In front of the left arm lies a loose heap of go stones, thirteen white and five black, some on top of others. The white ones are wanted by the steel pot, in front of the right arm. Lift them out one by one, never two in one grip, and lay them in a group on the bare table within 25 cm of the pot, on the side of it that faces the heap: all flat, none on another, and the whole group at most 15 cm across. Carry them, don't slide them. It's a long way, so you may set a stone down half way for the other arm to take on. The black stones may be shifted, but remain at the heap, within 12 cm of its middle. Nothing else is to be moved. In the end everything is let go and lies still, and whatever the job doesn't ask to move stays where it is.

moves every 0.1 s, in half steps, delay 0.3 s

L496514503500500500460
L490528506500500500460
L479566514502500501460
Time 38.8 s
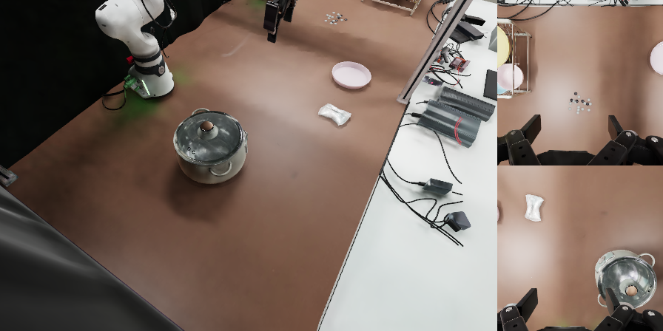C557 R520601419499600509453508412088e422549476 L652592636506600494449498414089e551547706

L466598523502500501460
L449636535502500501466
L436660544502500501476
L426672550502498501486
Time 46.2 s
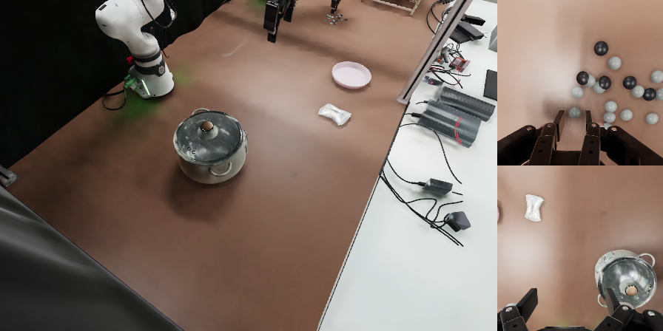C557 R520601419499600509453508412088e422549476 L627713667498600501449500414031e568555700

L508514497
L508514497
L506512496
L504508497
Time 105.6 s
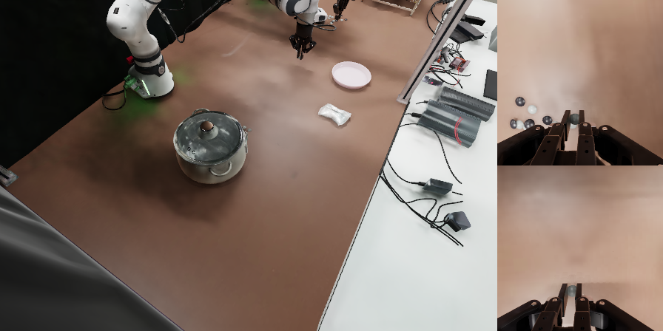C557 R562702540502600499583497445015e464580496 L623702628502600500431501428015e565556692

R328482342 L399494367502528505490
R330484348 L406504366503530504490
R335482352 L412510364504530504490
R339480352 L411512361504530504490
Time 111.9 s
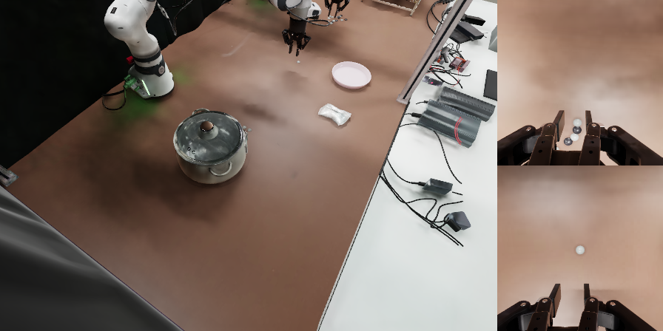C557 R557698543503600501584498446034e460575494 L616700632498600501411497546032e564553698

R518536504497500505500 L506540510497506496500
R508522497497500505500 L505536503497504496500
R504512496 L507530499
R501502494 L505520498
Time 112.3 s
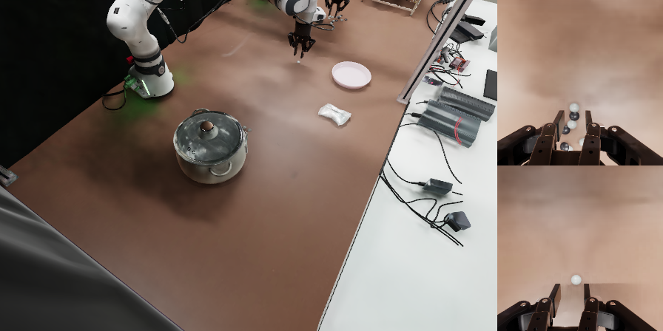C557 R563706548502600501584499446034e467584498 L618704637498600501412498548032e566554699

R500496496 L504512500
R497494496 L502506501
R497494496 L501504503
R496494496 L499504502
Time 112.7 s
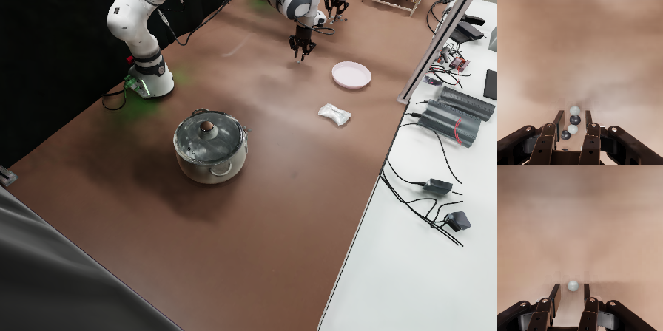C557 R564709548501600501584500445034e468587498 L619708637498600500413498549032e569556698

R496494496 L499504502
R497494496 L496504503
R499496497 L496504504
L495502506
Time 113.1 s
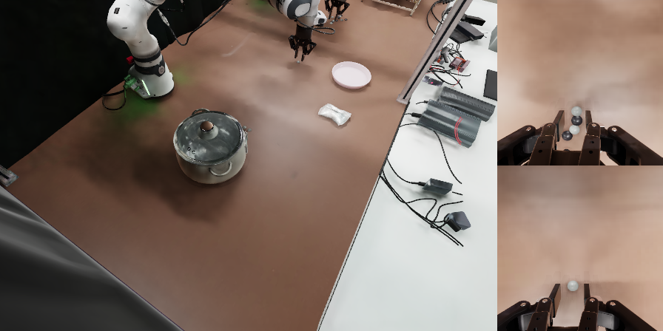C557 R564709548501600501584500445034e468587498 L620708637499600500413499550032e570556698

L496500504
L498498504
hold
hold
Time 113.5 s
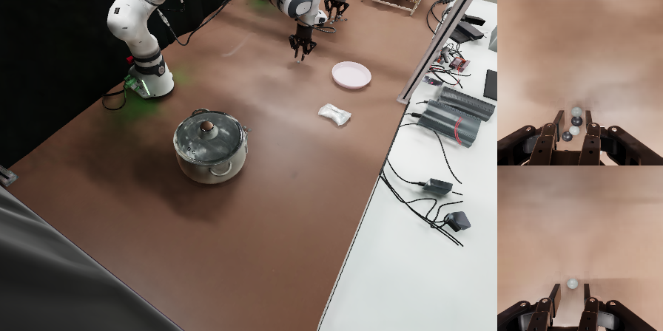C557 R564708547500600500584500445034e468587499 L619709637499600500413500550032e570556698

hold
R496510503 L500504500
R496516503 L500512500
R498520504 L500516500
R500520504 L498520499
R503520504 L497524496
R504520504 L498526495
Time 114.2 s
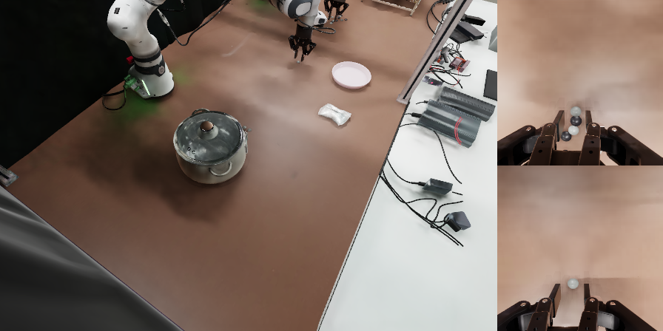C557 R563710547499600499584500445034e469588499 L619709638500600500413500549032e570557698

R507520504 L500528496
R509514504 L500522496
R511508505 L503518495
R513504506 L504512493
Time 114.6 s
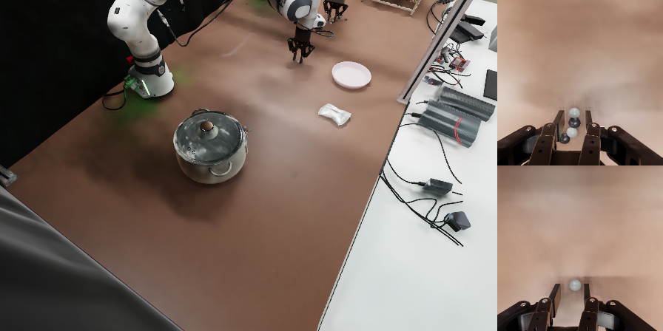C557 R562712547498600499584501445034e469589499 L619711638500600500413500550032e571557697

R513502504503500495500 L504508493
R510502503 L504506493
R506502501 L504506493
L504506493
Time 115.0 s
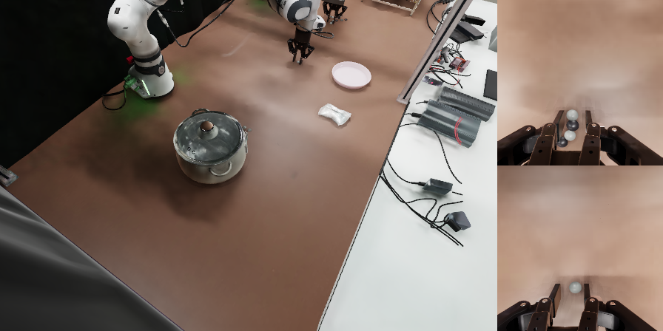C557 R563713547498600500584501445034e470590499 L619713638500600500413500549032e572558696

L504506493
L503506495
L504504497
hold
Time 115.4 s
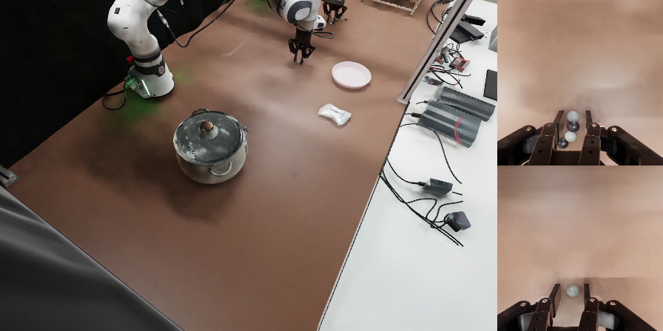C557 R563714548499600500584501445034e470590499 L619713638500600500413500550032e573558696

hold
hold
hold
hold
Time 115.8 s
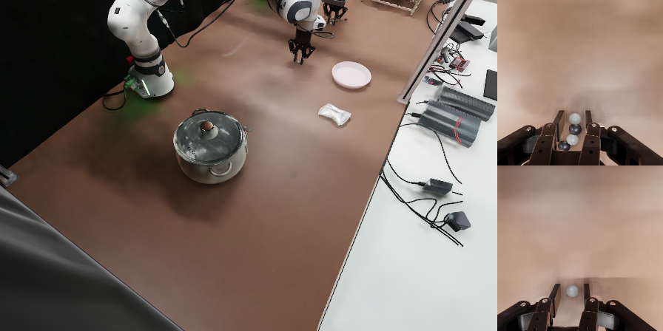C557 R564714548500600500584500445034e470590499 L619714637500600500413500549032e574559696

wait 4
R498500499500500500466 L499498502500500500469
R498500499500500500466 L499498502500500500469
R498500499500500500470 L499496502500500500472
R496500500500500500479 L496498503502500501482
R496484500500500500486 L496482503502500501486
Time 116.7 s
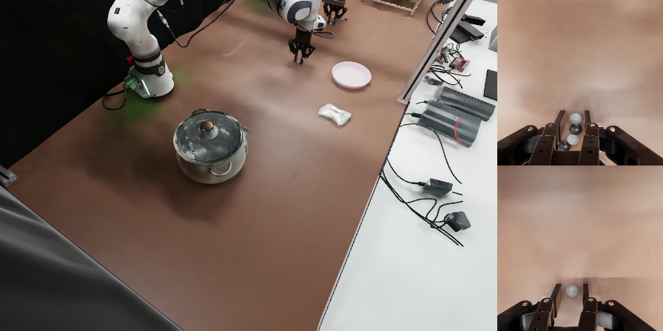C557 R564714548500600500584500445026e470590499 L619714637500600500413500549024e574559696

R496470500500500500486 L496468503502500501486
R488444487500500500486 L490442493502502501486
R482420473 L482418482
R459406435 L462408452
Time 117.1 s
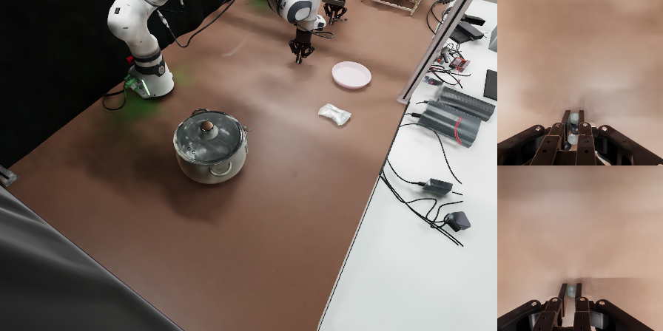C557 R564713548500600500584500445014e470590499 L619714637500600500413500549014e573559696

R436402401 L446406428
R410418363501500507490 L427422401501504503490
R392434341502500505490 L413440383
R385456333 L405464368501502503490
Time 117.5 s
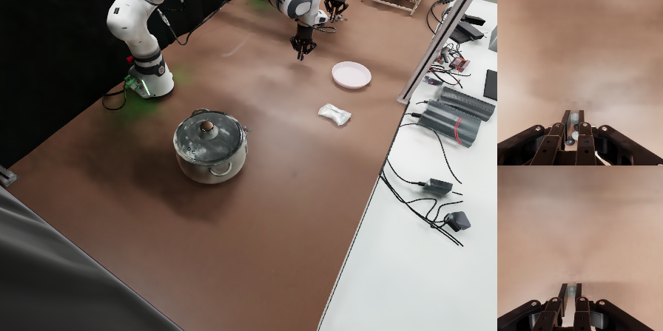C557 R564704541502600499584498446014e465582495 L616703631501600500414501550014e567555696

R380472333 L404482362
R380480337 L409494360502502505490
R382482342 L414504359502502505490
R387480345 L420510357502502505490
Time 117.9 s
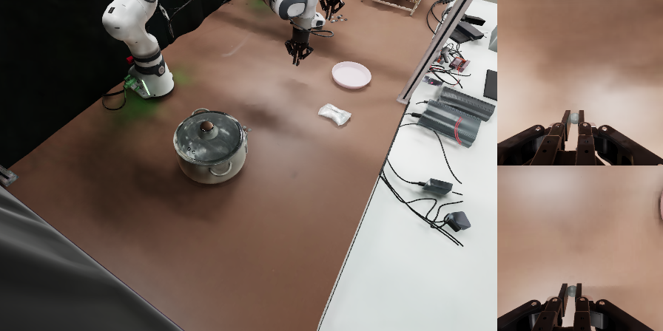C557 R554698519501600499584499445014e456571486 L605696614502600499415502552014e561554693

R393478348 L421512355502502505490
R396478350 L420512352502502505490
R401478350 L421512351503502504490
R400478351 L420512348504502504490
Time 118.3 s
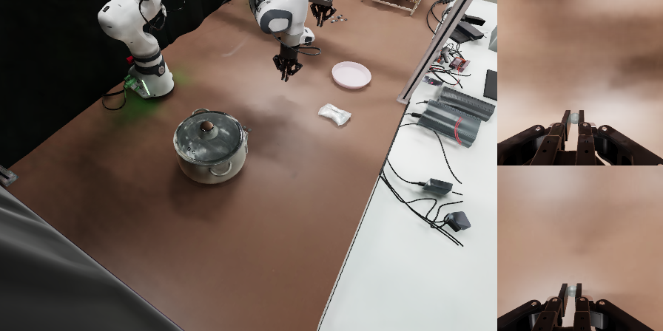C557 R539698491499600499584500445014e445562478 L591694594502600499416502554014e561557685

R400480351 L421512346504502504490
R404500360 L429522352
R410520368 L434534360503502504490
R423536394 L448552380
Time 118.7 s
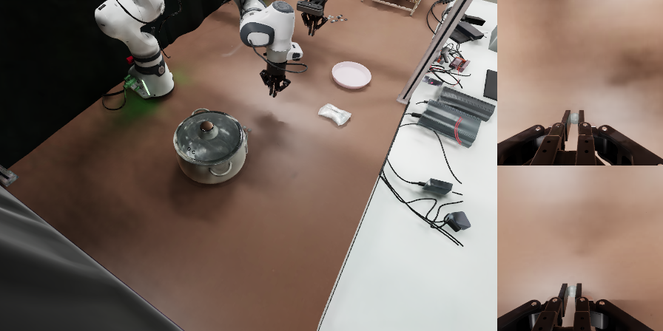C557 R524698466499600500584501445014e435556473 L577694573501600499417502556014e562564674

R437544415 L460564397
R463544444 L476568423
R486546462 L487564442
R506544479 L499554462
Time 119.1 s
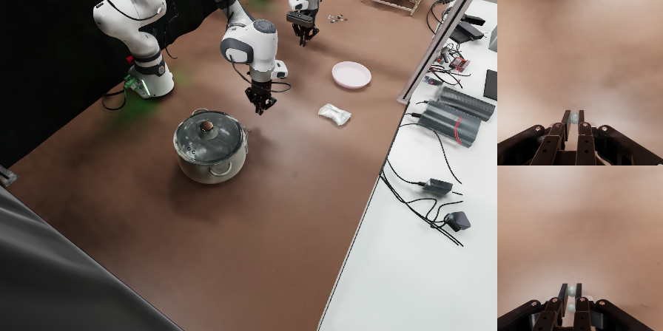C557 R510701444499600500583501445014e429555469 L565697555501600499418501557014e561575662

R520540487 L505544476
R525530490 L508530484
R530522490 L506520487
R529512492 L506512487
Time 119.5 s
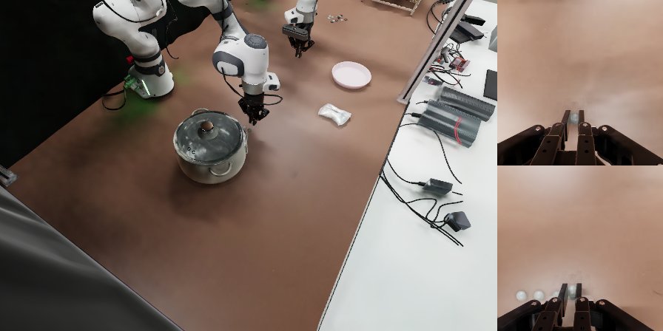C557 R505708438499600500583501445014e430557464 L562707548500600500418500557014e560584654

R525506495 L504506488
R522502496 L504504488
R520500496 L503502490
R518500496 L502502492
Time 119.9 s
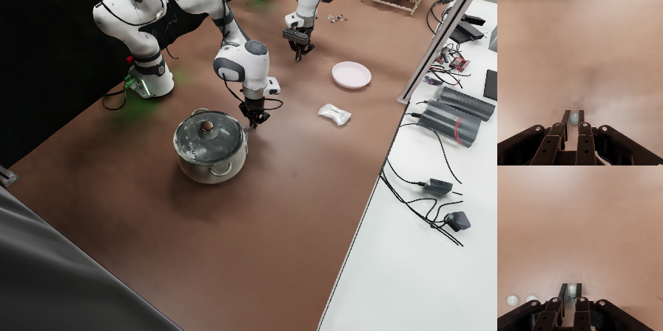C557 R506712437500600501584501446014e432559461 L562710547500600500418500557014e561587653

R518500496 L502504492
R515500496 L501504494
R510500498 L502504496
R504502500
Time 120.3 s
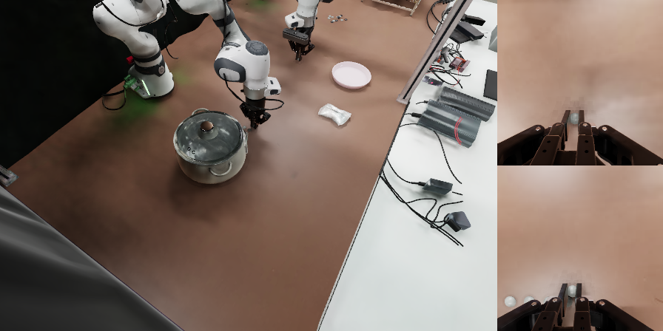C557 R507712437500600501584500446014e433560461 L562710547500600500418500557014e560587653

hold
hold
hold
hold
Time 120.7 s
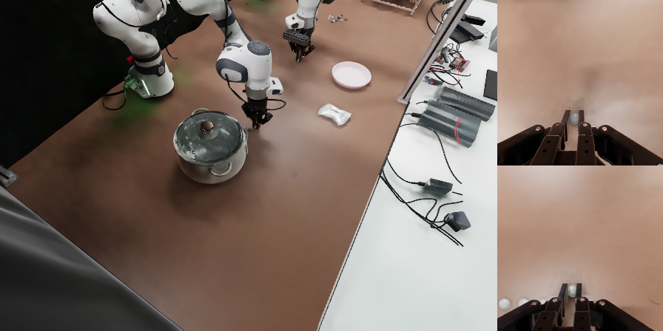C557 R509712437500600500584500446014e433560461 L563710546500600500418500557014e561588652

hold
R499502502 L499508502
R499508502 L499516502
R499510502 L499518502
R500510500 L500518500
R500508500500500500514 L499510497498502499517
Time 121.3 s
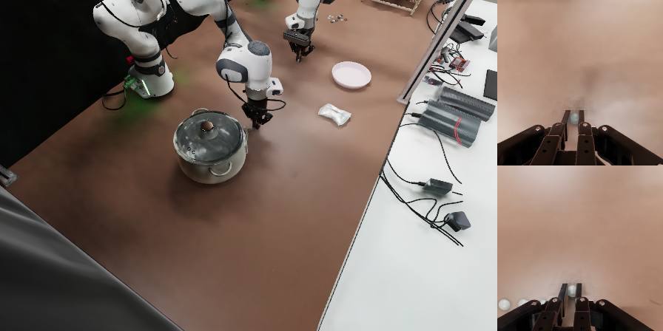C557 R509712437500600500584500445014e434560461 L563711546500600501418500557014e561589652

R503504499500500500509 L501504494498502499517
R503486499500500500509 L501486494497502501517
R503468499 L503468495497502501508
R509444513 L509446509
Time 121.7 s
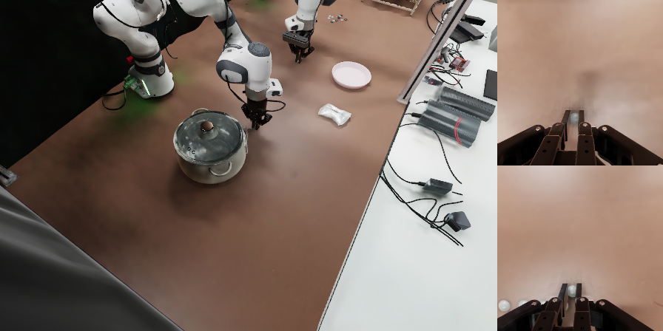C557 R508713437500600500584501446018e434561461 L562713547500600502418499557019e561590652

R510420530 L512424526
R523408570 L529412568
R532404601 L542406608
R545420639501500503511 L559426655503506504500
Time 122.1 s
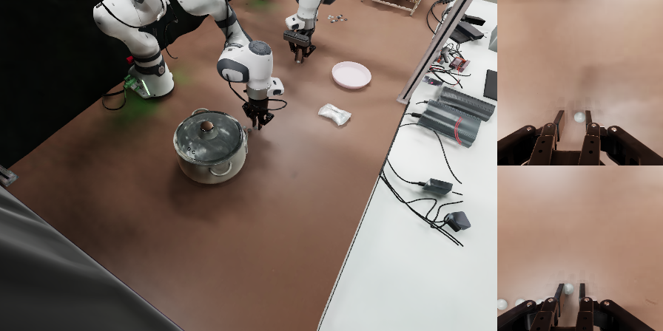C557 R510711437501600499584499446023e434560462 L563710545500600500417500556031e561588653

R554436664503502504511 L568448686503508504500
R559460677502502505509 L570470700500508504500
R563476677502502505500 L564484707497508505500
R567486670502502505500 L560490707497508505500
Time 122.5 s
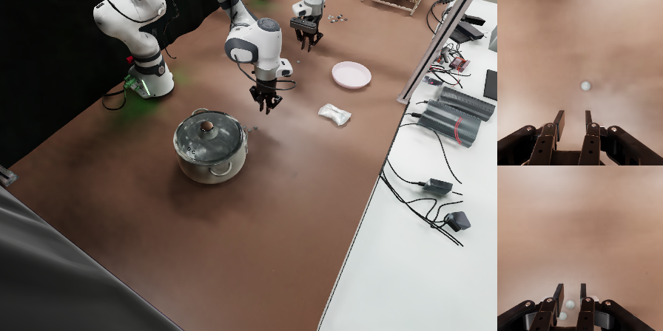C557 R519699451502600499584498446030e432556470 L572699555502600501418501557031e563578661

R570494663 L559490704498506504500
R575502658502502505500 L559486700496506503500
R579506658504502506500 L557484694497506501500
R583508660504502506500 L557484694497508501500
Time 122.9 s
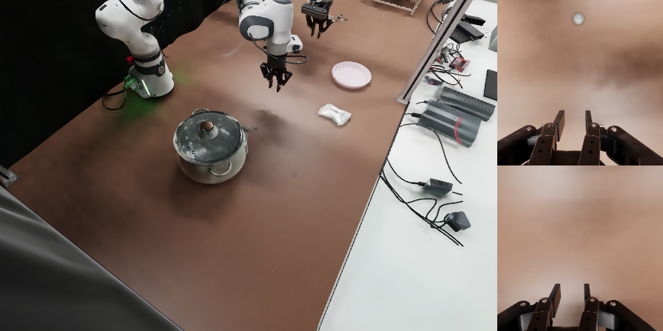C557 R529695479502600499584497446034e436555478 L586698580501600501419500559031e566565676

R585508661502500505500 L558486692496508500500
R587506662502500505500 L556488691496508500500
R587506662501502507500 L553488692496506498500
R585514652501502507500 L549498683496506498500
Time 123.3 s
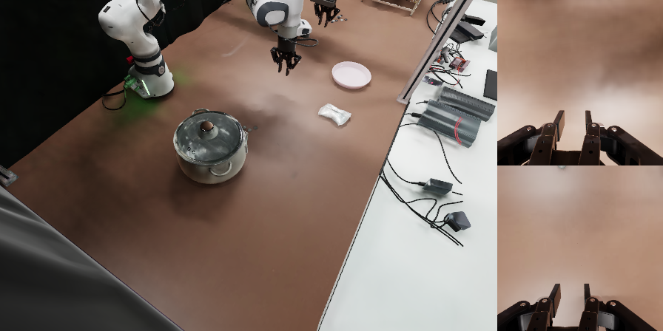C557 R541695504503600500584498446034e445560483 L599697606499600502420498560031e564556689

R583522642499502506500 L545508674497506496500
R574538615 L534522651497506496500
R564548595 L523532628497504496500
R549554563 L512538591
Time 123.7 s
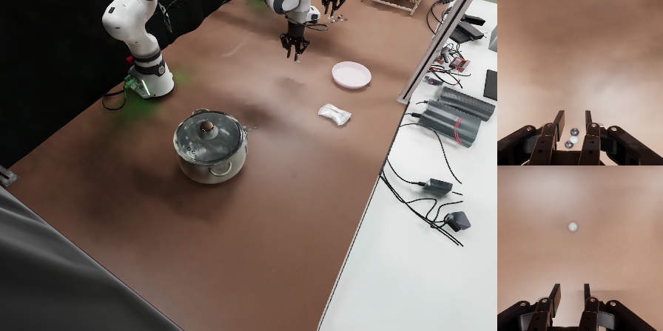C557 R553695531502600500584498446034e455569490 L611697632498600501422498562031e560551699

R538554537 L506542564
R524546514 L504542533
R516538499 L503544513
R510524494 L501538503
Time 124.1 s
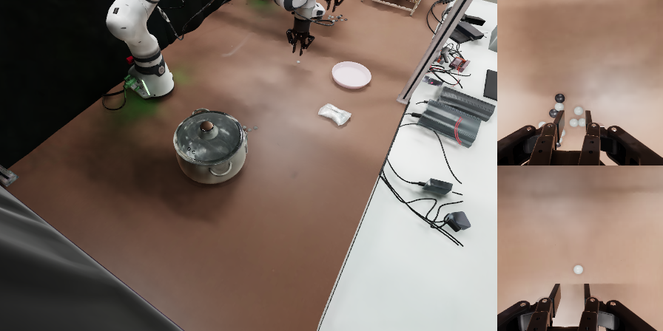C557 R561701547502600500584499446034e464580497 L617702649499600501422499562031e560550703

R505516494 L501530498
R503506495 L499520497
L496512498
R502496496 L496508500
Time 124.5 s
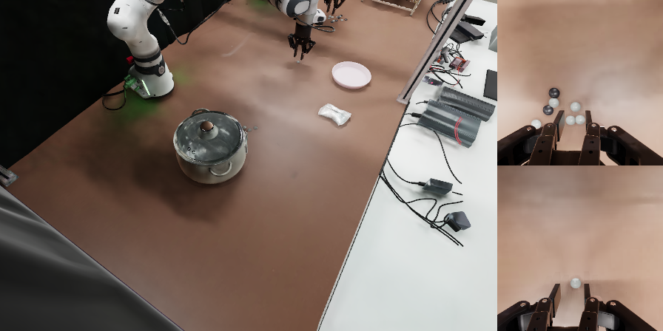C557 R563708548501600500584499445034e468586499 L619707652500600501423499564031e564552703

R502496496 L495506502
R500496496 L495504502
R497498496 L495504502
R497500496 L492504503
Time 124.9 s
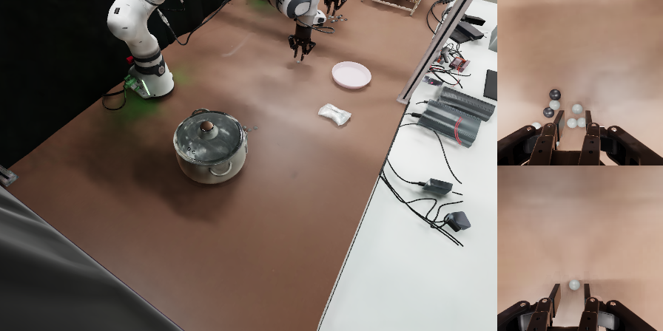C557 R563708548501600500584499445034e468587499 L619708651499600501423499564031e566553703

L491504504
L493502505
L496500504
hold
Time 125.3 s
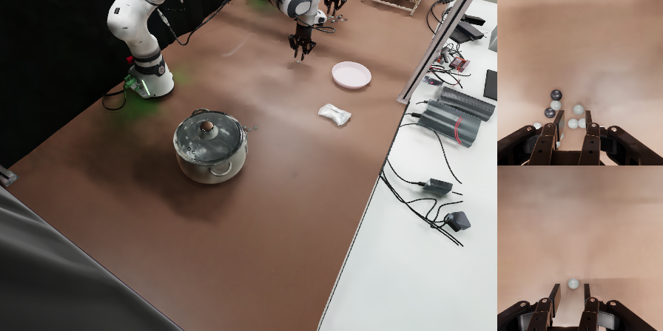C557 R563708547500600499584500445034e468587499 L619708651500600500423500564031e567553703

hold
hold
hold
hold
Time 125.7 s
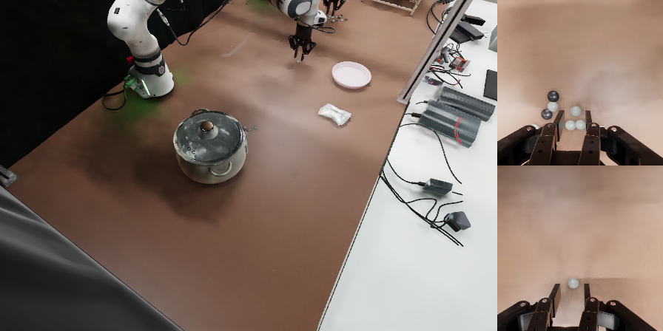C557 R563708547500600499584500445034e468587499 L618709651500600500423500564031e567553703

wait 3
R499508502 L500506500
R499514502 L500512500
R499520502 L500518500
R501520503 L498520499
R504520502 L497526496
R505520503 L498530495
R507522504 L496534494
